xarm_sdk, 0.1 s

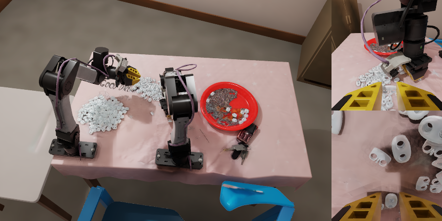R 216 -179 14, -10 -3 -99, 37 -93 -1, 20. L 307 -14 149, -7 -99 -9, -100 7 2, 16. Camera -462 -222 1162, 52 6 -85, 10 -99 0
right.set_servo_cartesian([216.2, -179.2, 13.6, -179.4, 5.7, 21.5])
right.set_gripper_position(176)
left.set_servo_cartesian([307.4, -14.3, 149.3, 168.1, -84.6, -82.2])
left.set_gripper_position(141)

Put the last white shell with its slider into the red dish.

right.set_servo_cartesian([216.2, -181.0, 30.9, -179.3, 4.0, 47.8])
right.set_gripper_position(270)
left.set_servo_cartesian([307.5, -14.3, 149.4, 168.3, -84.6, -82.4])
left.set_gripper_position(97)
